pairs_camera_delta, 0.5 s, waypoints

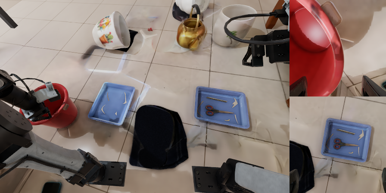R 319 -96 347, 12 7 99, 99 -1 -12, 98. L -432 65 579, 0 44 90, 67 66 -32, 61. Camera 712, -9 -52 -85

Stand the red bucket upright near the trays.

L: position x=-3 y=+36 z=+58 rotation rx=+0.2 ry=+0.1 rz=-0.1 grip=-1
